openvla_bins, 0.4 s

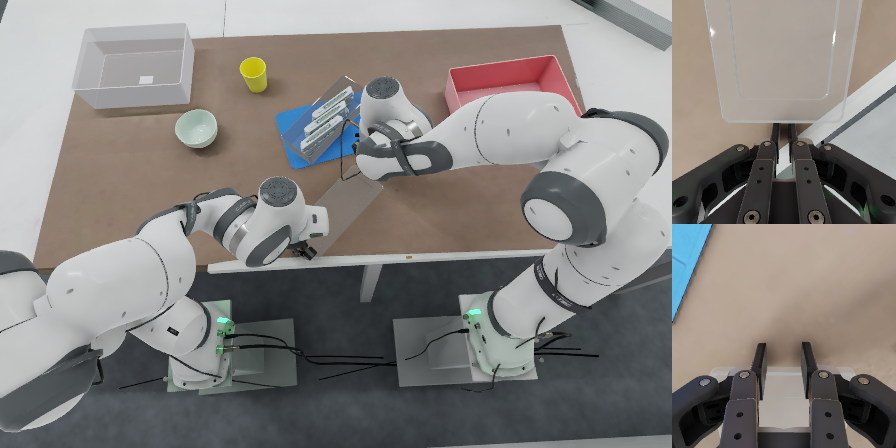R 103 -149 1147, 2 38 92, 76 60 -26, 28. L -102 70 1064, 1 38 92, 76 60 -26, 12. Camera 1026, -2 -37 -93

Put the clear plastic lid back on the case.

128 118 102 128 128 128 83 127 119 102 128 128 128 35
